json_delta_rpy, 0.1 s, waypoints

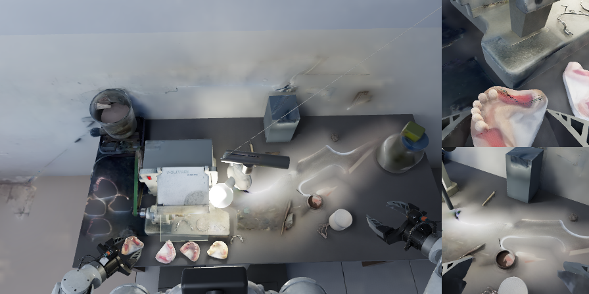R 260 -504 298, 69 41 -59, 50 -87 -1, 79. L 214 310 62, 59 -46 -67, -62 -78 -2, 62. Camera 32 -14 1251, 44 -1 -90, -2 -100 0

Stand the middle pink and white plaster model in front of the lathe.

{"left": {"position": {"x": -21.3, "y": -21.4, "z": -12.8}, "rotation": {"roll": -0.5, "pitch": 0.1, "yaw": 0.8}, "grip": 0.26}}
